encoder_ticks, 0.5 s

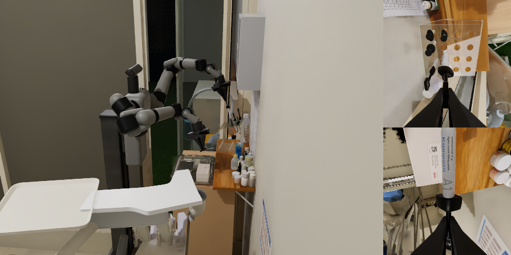R joints 43 114 91 -149 14 62 -88, 385 -244 149, 28 -23 -93, 96 -2 29, 4. L joints 28 143 91 -110 49 36 -78, 486 121 307, 32 -6 -95, -93 19 -32, 6. Camera 487 -1752 810, -10 93 -34, 99 10 0
2537,3350,3080,350,2211,2754,1046,4,2372,3674,3078,794,2600,2457,1160,6

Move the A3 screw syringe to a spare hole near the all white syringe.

2537,3350,3080,350,2211,2754,1046,0,2369,3536,3083,664,2569,2476,1144,1
